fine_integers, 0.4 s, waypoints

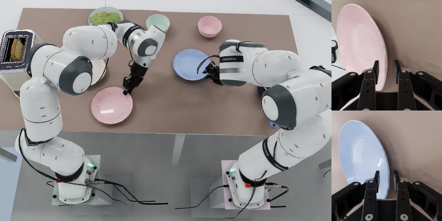R 481 -218 29, 44 51 -74, -48 -56 -67, 29. L 362 181 28, -53 45 -72, 55 -47 -69, 28. Camera -254 -12 1130, 43 0 -90, 3 -100 1
48053,-21751,2876,-22819,8474,-3307,2872,36177,18069,2758,-21962,-10116,4113,2844

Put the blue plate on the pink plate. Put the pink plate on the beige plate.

47947,-21604,2795,-22829,8461,-3299,2356,35906,18518,2872,-22210,-10137,3961,2356
